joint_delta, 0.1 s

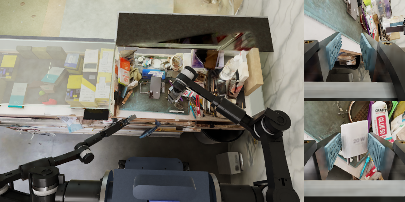R joints -6 88 -55 73 83 14, 509 -110 127, 20 -9 -98, 62 -76 19, 39. L joints 60 16 -115 -66 -21 -46, 393 150 70, 58 -73 -36, -10 -51 86, 29. Camera 79 39 1330, 32 0 -95, 3 -100 1

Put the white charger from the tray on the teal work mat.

R461515525499452396461 L362547495522707476502
